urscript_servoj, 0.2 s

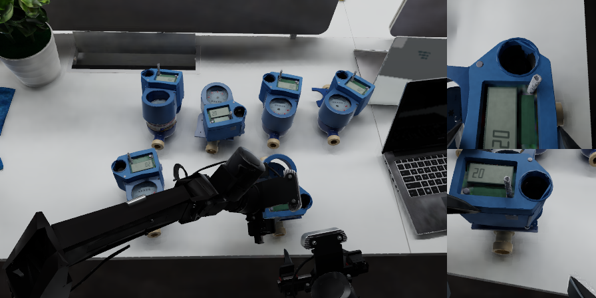R joints 55 31 24 -33 34 25, 202 -193 127, 79 19 -58, 23 -97 -1, 88. L joints -52 110 86 -21 10 33, 301 -129 131, 25 -66 -71, -97 -12 -22, 69. Camera -1 0 871, 50 -2 -87, 3 -100 4
servoj([0.9625, 0.5487, 0.4168, -0.5759, 0.5864, 0.4355]) # right
rq_move(0) # right
servoj([-0.9049, 1.9215, 1.5035, -0.3747, 0.1735, 0.5822]) # left
rq_move(55) # left

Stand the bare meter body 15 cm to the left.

servoj([-0.9030, 1.8967, 1.5871, -0.4499, 0.1834, 0.5867]) # left
rq_move(114) # left
